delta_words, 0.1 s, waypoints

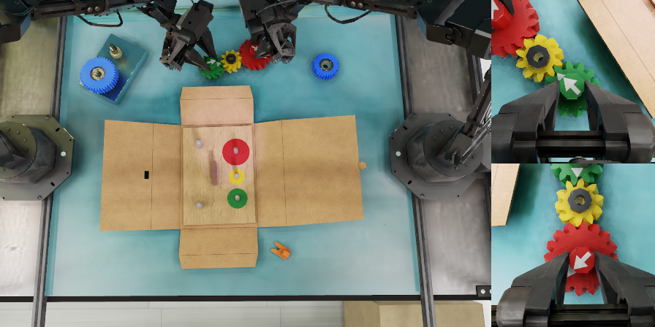R 31 777 420, -47 87 -14, -27 1 96, 24. L -85 777 388, 56 78 -30, -48 1 -87, 24. Camera 823, 0 98 18, 100 0 0

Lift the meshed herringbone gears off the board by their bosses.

R right 1 down 3 near 2 tipnear 1 close 24 L down 1 tipaway 0 close 24
